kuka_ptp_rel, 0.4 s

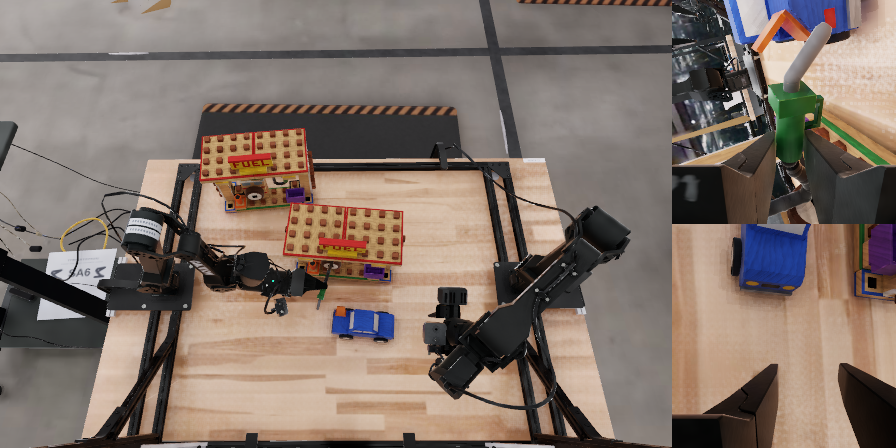R joints 43 91 64 -61 29 41, -123 -199 132, 34 35 -87, 94 -6 34, 31. L joints -4 108 21 69 -2 102, -20 55 83, -3 -95 -30, 23 28 -93, 13. Camera -296 6 1050, 42 1 -91, 0 -100 -1

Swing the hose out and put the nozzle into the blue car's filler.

R: GRIP(30.5)
L: PTP_REL {A1 0.24, A2 -0.21, A3 -0.17, A4 -0.37, A5 0.53, A6 1.50}
L: GRIP(0.0)
